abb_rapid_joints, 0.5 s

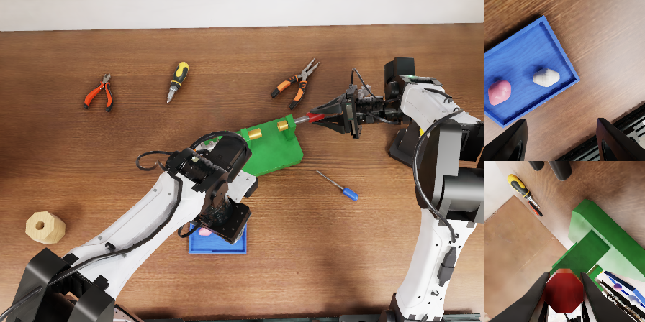R joints -6 132 93 -46 -66 45, 451 -140 82, 12 91 -40, -68 -22 -70, 22. L joints -35 92 63 -61 14 -5, 198 61 104, -15 -20 -97, -48 -84 25, 49. Camera 39 34 883, 36 0 -93, -2 -100 -1
T_ROB_R: MoveAbsJ [-5.5,132.5,92.7,-45.7,-66.4,44.6], vmax, fine, tool0;
T_ROB_R: g_MoveTo 22.2;
T_ROB_L: MoveAbsJ [-35.2,91.8,63.1,-61.5,14.5,-5.3], vmax, fine, tool0;
T_ROB_L: g_MoveTo 49.3;

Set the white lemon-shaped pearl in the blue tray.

T_ROB_R: MoveAbsJ [-7.9,132.7,92.6,-43.7,-62.9,45.4], vmax, fine, tool0;
T_ROB_R: g_MoveTo 8.4;
T_ROB_L: MoveAbsJ [-35.3,90.2,62.9,-61.6,15.0,-78.7], vmax, fine, tool0;
T_ROB_L: g_MoveTo 49.5;
